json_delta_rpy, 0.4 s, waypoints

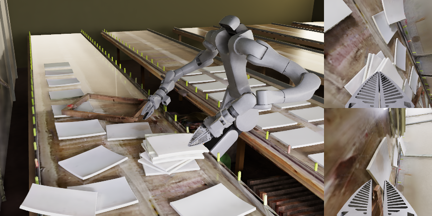R 400 -329 53, 71 58 -40, 31 25 92, 31. L 377 348 155, 67 -31 -67, 48 -51 72, 0. Camera 998 1694 875, -32 -88 -34, -94 34 0

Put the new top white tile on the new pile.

{"right": {"position": {"x": -0.2, "y": 100.3, "z": 21.7}, "rotation": {"roll": -3.3, "pitch": 5.7, "yaw": -9.3}, "grip": 0.27}, "left": {"position": {"x": -27.8, "y": -26.2, "z": -45.4}, "rotation": {"roll": 0.0, "pitch": -0.1, "yaw": 0.0}}}
